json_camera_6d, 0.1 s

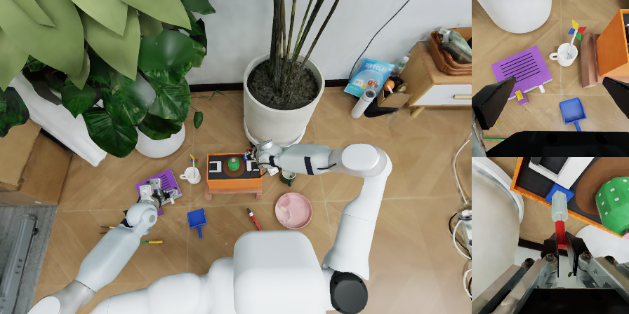R 60 -27 1285, -27 -8 96, -85 49 -20, 11. L -321 136 1170, 0 -23 97, 100 -3 -1, 100. Camera 1506, -2 -41 -91
{"right": {"position": [0.060, -0.027, 1.285], "rotation": [0.451, 0.869, 0.201, -0.851, 0.487, -0.196], "gripper": 0.011}, "left": {"position": [-0.321, 0.136, 1.170], "rotation": [-0.033, -0.972, -0.232, 0.999, -0.033, -0.007], "gripper": 0.100}}

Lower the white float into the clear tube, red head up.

{"right": {"position": [0.061, -0.025, 1.288], "rotation": [0.452, 0.869, 0.200, -0.851, 0.488, -0.195], "gripper": 0.000}, "left": {"position": [-0.321, 0.136, 1.171], "rotation": [-0.035, -0.972, -0.233, 0.999, -0.034, -0.008], "gripper": 0.100}}
